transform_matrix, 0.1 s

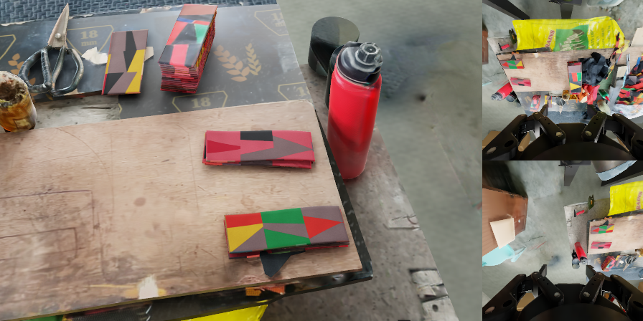R 375 -368 415, 49 0 -87, 1 100 1, 87. L 392 340 399, 46 2 -89, -11 99 -3, 88. Camera 1 5 716, 63 -1 -78, -1 -100 0
right matrix: -0.874 0.012 0.486 0.375 0.015 1.000 0.002 -0.368 -0.486 0.009 -0.874 0.415; gripper: 0.087
left matrix: -0.882 -0.107 0.458 0.392 -0.109 0.994 0.021 0.340 -0.458 -0.031 -0.889 0.399; gripper: 0.088

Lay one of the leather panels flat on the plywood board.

left matrix: -0.848 -0.361 0.389 0.433 -0.361 0.930 0.076 0.267 -0.389 -0.076 -0.918 0.341
